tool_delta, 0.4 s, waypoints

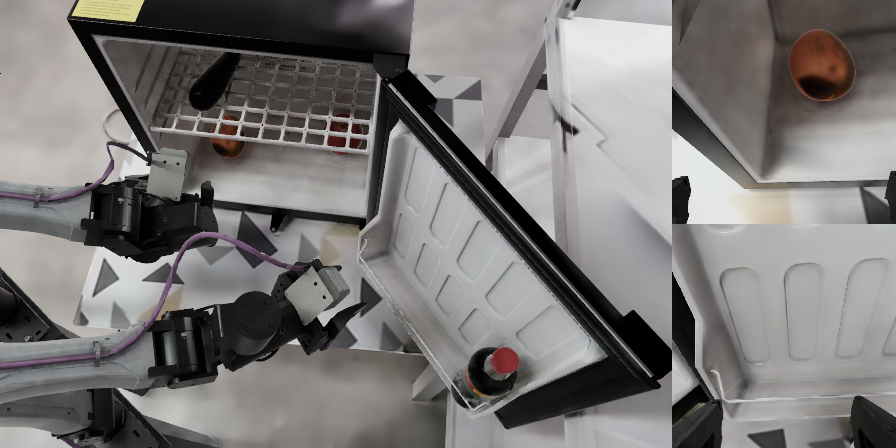R 13 701 238, 79 33 52, 54 3 -84, 58. L -270 775 456, 3 52 86, 99 12 -11, 90. Camera 960, 0 90 44, 100 0 0

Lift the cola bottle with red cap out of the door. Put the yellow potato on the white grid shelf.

R582639447475497506499 L471561553514530484500
